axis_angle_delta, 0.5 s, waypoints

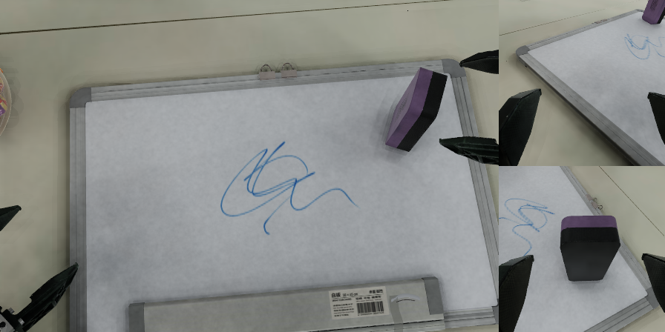R 332 -187 120, 34 81 -47, 92 -39 -1, 80. L 233 225 65, 67 -70 -23, -71 -70 7, 82. Camera 96 29 672, 32 -2 -95, -6 -100 0

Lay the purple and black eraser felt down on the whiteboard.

right position: 1.5 3.0 -2.3; rotation: -0.08 0.04 1.00 1.5; gripper: 6.6
left position: 0.0 0.0 0.0
